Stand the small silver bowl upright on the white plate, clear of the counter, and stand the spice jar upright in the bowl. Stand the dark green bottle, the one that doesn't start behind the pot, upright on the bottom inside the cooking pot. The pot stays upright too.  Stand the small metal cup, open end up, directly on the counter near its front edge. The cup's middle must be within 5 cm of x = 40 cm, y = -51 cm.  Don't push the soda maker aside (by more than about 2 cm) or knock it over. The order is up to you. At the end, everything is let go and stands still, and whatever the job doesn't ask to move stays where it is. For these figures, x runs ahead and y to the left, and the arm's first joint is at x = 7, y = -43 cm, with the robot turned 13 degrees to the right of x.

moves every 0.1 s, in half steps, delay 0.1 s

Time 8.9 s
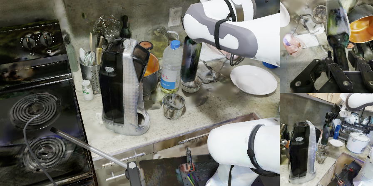C544 R552620462497583556400503491043e587571311

R412478492497500507490
R404476496497500507490
R417482500497500505490
R412484505495498505490
R408484509495498505490
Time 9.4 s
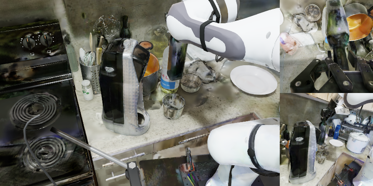C544 R538616459498582557400503493043e585570312

R399482513495496507490
R415486514495496507490
R412488521495492505490
R409490527495486505490
R400490533495484505490
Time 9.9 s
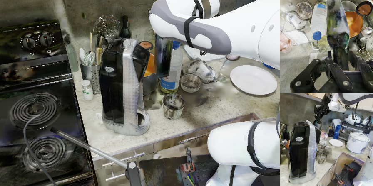C544 R524613460496582557401503490043e582567317

R419492528495486505490
R418498542495478505490
R417502552495470505490
R420502558497466505490
R421510572497456505490
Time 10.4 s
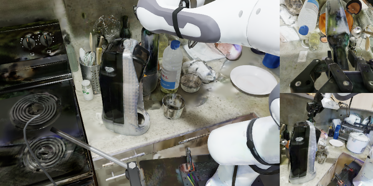C544 R510612464490583555402503479043e580564327

R424516582497450507490
R432526590497444507490
R437534596497440507490
R443544597499440504490
R447552598499440504490
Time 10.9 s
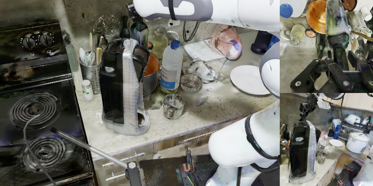C544 R501616477473584547414501449043e579560344

R452564591501444504490
R457574582501450504490
R463570569503458506490
R467578556503468506490
R471582545505474505490
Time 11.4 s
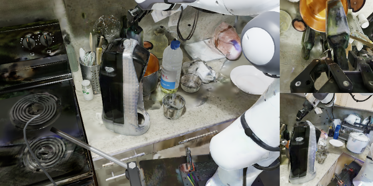C544 R497629488461585536432500427043e576560360

R474590539505478503490
R479572532505484503490
R484578525503490504490
R487580520503494504490
R490582516505496505490
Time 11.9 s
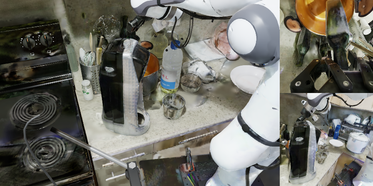C544 R494643493457585532439499420043e573562369

R494570511505496503490
R497566507
R501558504
R500552502
R500546500
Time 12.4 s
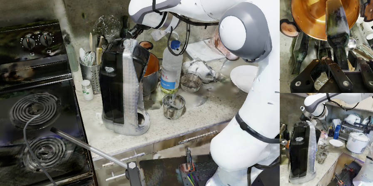C544 R493653494456584531441499419043e570563374

R500542500
R500534498
R502530498
R502530498
R502532498
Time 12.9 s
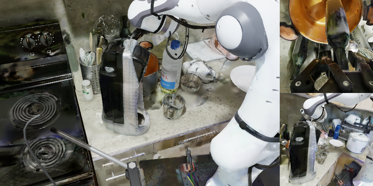C544 R493657494456584531441499419043e569564376

R502534498
R502530498
R502524498
R504520497
R504516497
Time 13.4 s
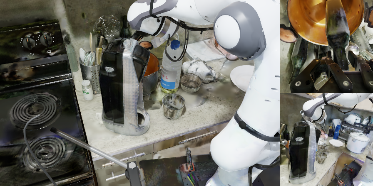C544 R493660495456584531441499419043e569564377

R504514497
R502510498
R502504498
R504504497
R504504497
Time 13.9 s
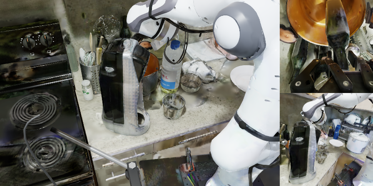C544 R493661494455583533441500419043e568564377

R504504497
R504504497498500500535
R504504497498500500535
R504504497498500500535
R503506495498500498527
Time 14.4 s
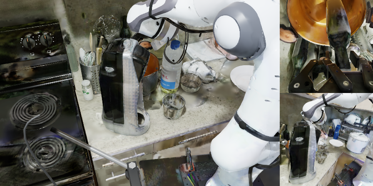C544 R493661495455583533440500420060e568564376

R501508496498500498518
R501508494498500498509
R501508494
R501508496
R502506498
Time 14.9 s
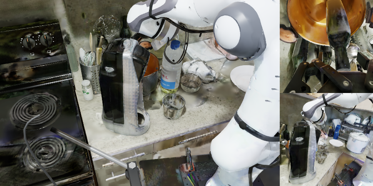C544 R493661494455583533441500420078e568564376

hold
hold
hold
hold
R511478492
R520454485
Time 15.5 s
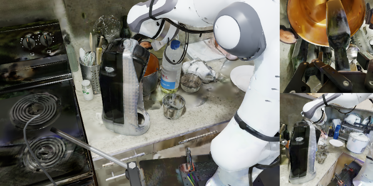C544 R494661494456583533440500420078e569564375

R532426474
R541402467
R548412458498500498500
R551432451495502497500
R559464438488508492495
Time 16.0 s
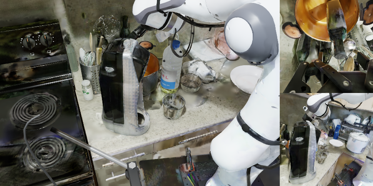C544 R499648490456584533440500420078e573561367

R567490428484512488495
R560500435486512488500
R562510433484512488494
R563518429484514487494
R568522424481514485495
